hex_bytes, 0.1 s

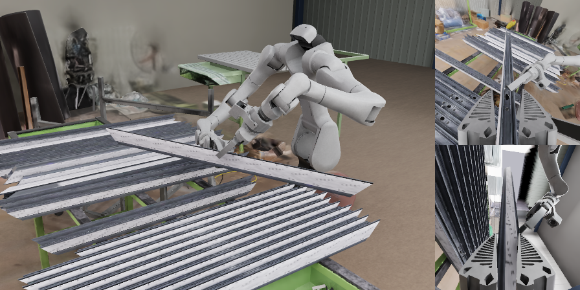R 9 626 1564, 19 -9 -98, 4 -99 10, 56. L 29 576 1533, -53 69 49, 49 -22 84, 77. Camera 955, 0 34 94, 100 0 0

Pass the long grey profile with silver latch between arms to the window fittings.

800800800800800800DE57AB7F685F800800800597
